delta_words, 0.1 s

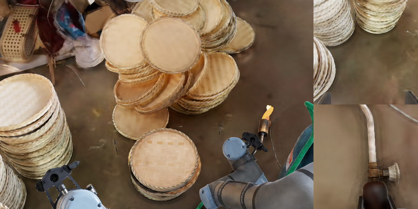R 344 1382 745, 30 91 30, 70 0 -71, 30. L -239 978 407, -32 86 39, 78 0 63, 88. Camera 1408, 0 80 60, 100 0 0

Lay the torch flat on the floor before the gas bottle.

R down 5 tipaway 0 close 30
